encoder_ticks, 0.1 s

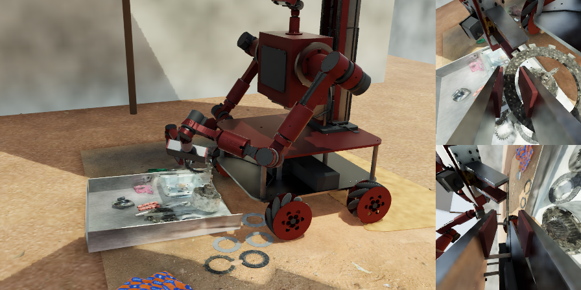R joints 123 -83 -103 -52 92 87 -12, 434 -61 232, -6 98 -18, 13 -17 -98, 26. L joints -124 -94 138 -76 -64 75 74, 465 -12 244, -23 -72 -66, -87 46 -19, 18. Camera 949 1676 952, -32 -88 -34, -94 34 0
3450,1101,881,1453,3098,3039,1913,26,641,981,3623,1178,1317,2905,2892,18

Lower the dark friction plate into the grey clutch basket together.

3450,1088,876,1459,3092,3028,1909,19,641,981,3623,1178,1317,2905,2892,0
